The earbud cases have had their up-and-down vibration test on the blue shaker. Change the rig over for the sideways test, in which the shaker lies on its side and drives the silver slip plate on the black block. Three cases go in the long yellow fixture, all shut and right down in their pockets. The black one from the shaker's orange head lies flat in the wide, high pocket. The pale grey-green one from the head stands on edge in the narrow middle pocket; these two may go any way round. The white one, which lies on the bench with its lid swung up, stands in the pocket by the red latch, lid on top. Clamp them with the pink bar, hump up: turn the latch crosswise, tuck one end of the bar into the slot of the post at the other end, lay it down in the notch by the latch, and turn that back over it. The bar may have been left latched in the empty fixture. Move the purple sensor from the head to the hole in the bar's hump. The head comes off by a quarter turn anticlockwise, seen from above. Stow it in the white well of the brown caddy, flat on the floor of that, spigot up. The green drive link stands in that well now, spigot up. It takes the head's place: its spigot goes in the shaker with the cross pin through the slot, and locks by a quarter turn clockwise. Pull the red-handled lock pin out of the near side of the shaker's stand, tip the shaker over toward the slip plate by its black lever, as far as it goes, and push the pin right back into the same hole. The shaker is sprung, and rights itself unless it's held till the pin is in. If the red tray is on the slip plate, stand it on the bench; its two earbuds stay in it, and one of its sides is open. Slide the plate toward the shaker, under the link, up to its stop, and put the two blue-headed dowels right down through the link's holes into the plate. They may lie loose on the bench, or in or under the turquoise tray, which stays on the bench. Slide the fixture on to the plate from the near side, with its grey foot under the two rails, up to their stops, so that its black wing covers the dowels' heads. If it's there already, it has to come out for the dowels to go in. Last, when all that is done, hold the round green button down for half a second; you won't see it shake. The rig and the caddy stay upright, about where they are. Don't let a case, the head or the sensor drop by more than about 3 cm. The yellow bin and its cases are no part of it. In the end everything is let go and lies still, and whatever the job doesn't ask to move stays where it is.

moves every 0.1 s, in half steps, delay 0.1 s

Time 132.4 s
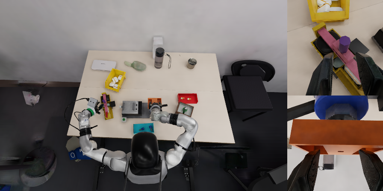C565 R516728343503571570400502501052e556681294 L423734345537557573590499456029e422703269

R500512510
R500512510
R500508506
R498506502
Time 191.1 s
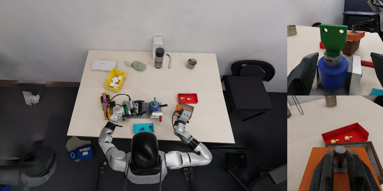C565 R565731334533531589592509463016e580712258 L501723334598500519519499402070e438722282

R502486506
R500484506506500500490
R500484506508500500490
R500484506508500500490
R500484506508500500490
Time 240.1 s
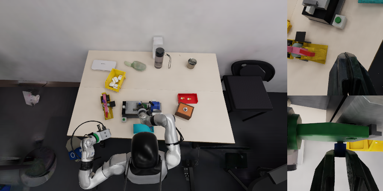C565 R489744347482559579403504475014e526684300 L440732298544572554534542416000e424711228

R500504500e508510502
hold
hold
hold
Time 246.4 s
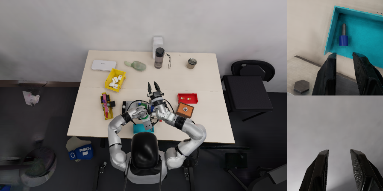C565 R507668350474496596404487473029e557662281 L507753311526593474406518471021e456706297

L504528494
L500526498
L502524498
L502522498
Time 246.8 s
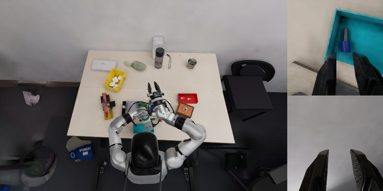C565 R507668350474496596404487473029e557662281 L508757310527593474406519471021e457708297

L500520500e504496502
L498516500e504492502
L498514498
L500516496
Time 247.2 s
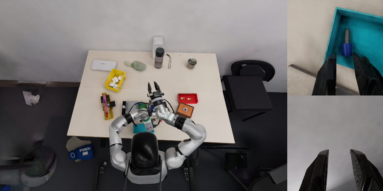C565 R507668350474496596404487473029e557662281 L508760309526593475406518471021e458708297

L500510498
L500508498
L496504500500500500485
L496504502500500500485
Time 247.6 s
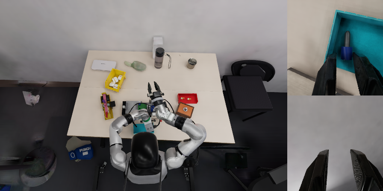C565 R507668350474496596404487473029e557662281 L509761309526593474406519471016e458708297

L496504502500500502491
L496504502500500502491
L496504502500500502491
L496504500
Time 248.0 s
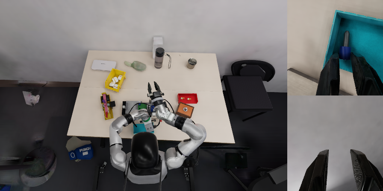C565 R507668350474496596404487473029e557662281 L509761309527593474406519472015e458708297

L498504500
hold
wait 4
L498482500
L498462500
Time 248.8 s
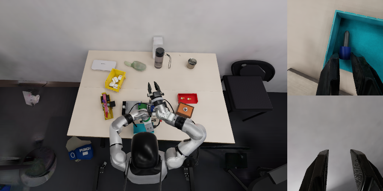C565 R507668350474496596404487473029e557662281 L509761309526593474406518472015e457707297

L494446508516502501490
L500434510532508497490
L495440516542512500490
L495446520546514500490
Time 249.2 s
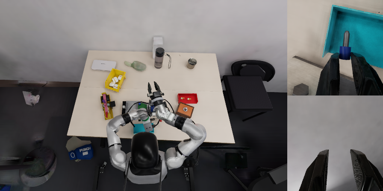C565 R507668350474496596404487473029e557662281 L505752311523597487405519476015e453702297

L491448528546514500490
L489448532548512500490
L486450535548512500490
L484452539548514502490
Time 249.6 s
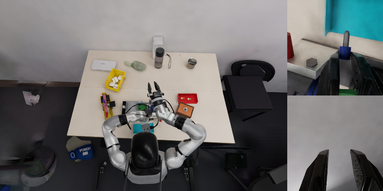C565 R507668350474496596404487473029e557662281 L502745317520597513403522487015e449696296

L482452543548514502490
L480452543548514502490
L478454543548514502490
L480454541550514502490
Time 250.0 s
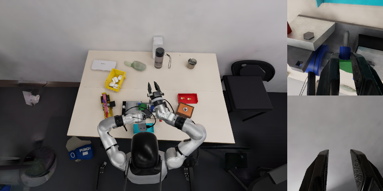C565 R507668350474496596404487473029e557662281 L497738325519591537402521499015e444692293

L480456541550514502490
L480458541550514504490
L480466539550514504490
L482474535548514504490
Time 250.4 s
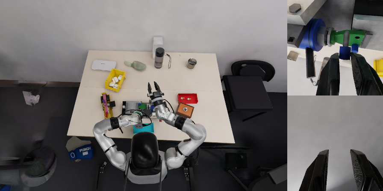C565 R507668350474496596404487473029e557662281 L492732332520577560402517511015e439691290

L491482524532510501490
L495490520532510501490
L495498520534510502490
L495498518532508501490
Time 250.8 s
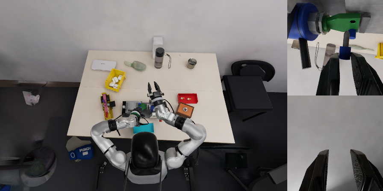C565 R507668350474496596404487473029e557662281 L489732336522565573403512519015e436693288

L501496514528508501490
L504500510524506501490
L504504508522506501490
L506502506522506501490
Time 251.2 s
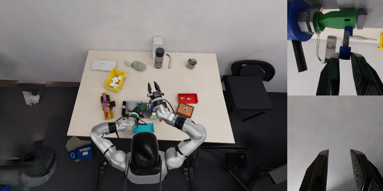C565 R507668350474496596404487473029e557662281 L489733338523555580403508523015e434698287

L504502506522508501490e496530494
L506498504516506499490e496522496
L506488506512504499490
L508482506508502498490
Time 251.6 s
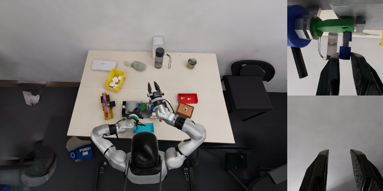C565 R507668350474496596404487473029e557662281 L489735338525549584403506525015e434701286

L506488504
L506488502
L504488502
L504490502
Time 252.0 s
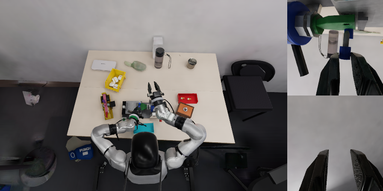C565 R507668350474496596404487473029e557662281 L489734339525547584404506526015e434701286

L502494500
hold
hold
hold
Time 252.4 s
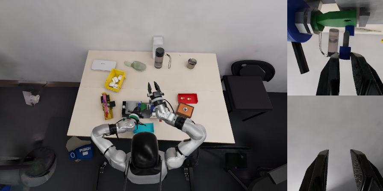C565 R507668350474496596404487473029e557662281 L489734339526547585404506526015e434701286

hold
L500506500
L500512500498502500490
L500518500496502498490
L498520500
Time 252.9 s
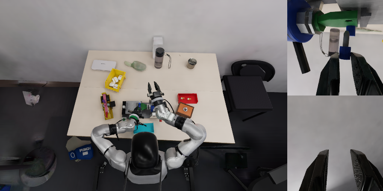C565 R507668350474496596404487473029e557662281 L490734338528547584404507528015e434702286

L496516500
L498508500
L500506500
L498506500
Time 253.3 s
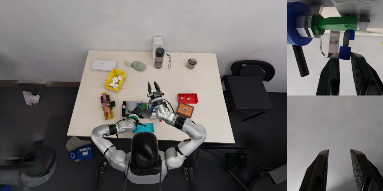C565 R507668350474496596404487473029e557662281 L489736339527547584404507527015e434702286

L498506500
L498506500
L498504500
hold
hold
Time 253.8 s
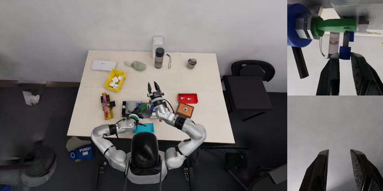C565 R507668350474496596404487473029e557662281 L489736339527547584404507527015e434702286

hold
L500502500
L500504500
L500506500
L500506500
L502506500
L502506500
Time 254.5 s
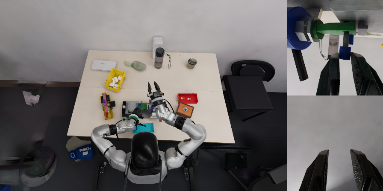C565 R507668350474496596404487473029e557662281 L489738338527548583404508527015e434703286

L500506502
L500506502
L500504502
hold
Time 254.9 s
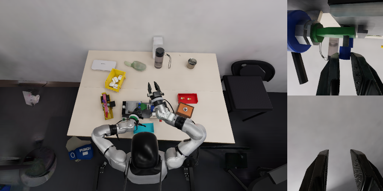C565 R507668350474496596404487473029e557662281 L489739339527548583404508527015e434704286

hold
hold
L500504500
L500510500
L500512500
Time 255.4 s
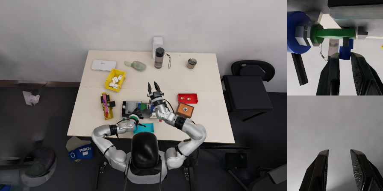C565 R507668350474496596404487473029e557662281 L489740338527548584404508527015e434704286

L500512500
L500514500
L500514500
L500508500
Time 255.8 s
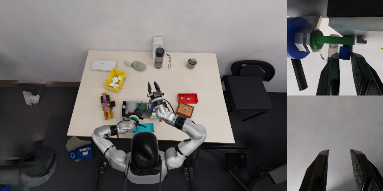C565 R507668350474496596404487473029e557662281 L489742338527548584404508527015e434706286

hold
hold
hold
L500502500498500500514
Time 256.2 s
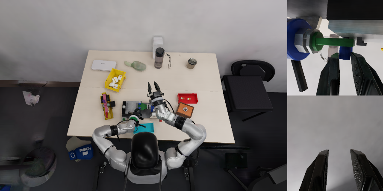C565 R507668350474496596404487473029e557662281 L489742338527547584404508527015e435706286

L500502500498500500509
L500502500498500500506
hold
hold
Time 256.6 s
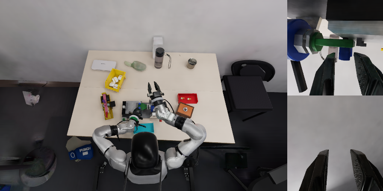C565 R507668350474496596404487473029e557662281 L489743339527547584404508527024e434706286

hold
L481486485494496502500
L459472470486492501500
L441468475476490503500
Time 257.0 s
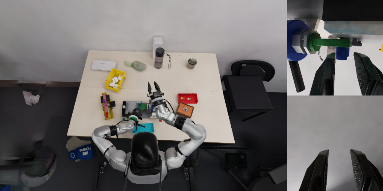C565 R507668350474496596404487473029e557662281 L485741337525551583403508524024e432703284

L432476491470486503500
L450490498472490501500
L448492506474490503500
L435488515474486505500
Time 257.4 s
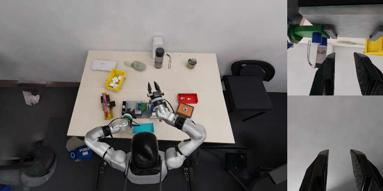C565 R507668350474496596404487473029e557662281 L475737336518563575402508517024e428694279

L431484521474484507500
L429488519474484507500
L423486518474484507500
L419484518474482507500
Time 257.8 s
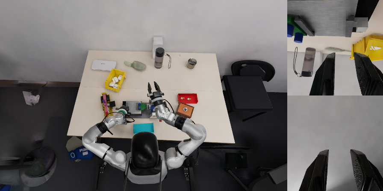C565 R507668350474496596404487473029e557662281 L462734340508574567400504507024e427689278

L418488508474482505511
L414494498472480503511
L420498490472482501506
L421504480472482497509e498502498
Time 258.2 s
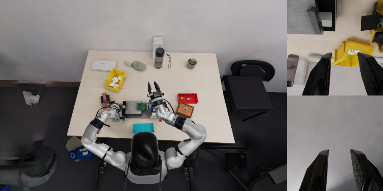C565 R507668350474496596404487473029e557662281 L448732342498584555400501496035e428686277

L423510468472484495509e496506496
L431508467474484493505
L440514465474484493510
L446530461472484493509
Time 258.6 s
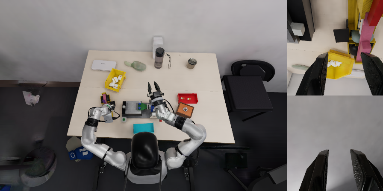C565 R507668350474496596404487473029e557662281 L436734336496592540401502486047e428687277

L456536462474488493505
L469540469478490497500
L481540477482492501500
L491538484486492501500
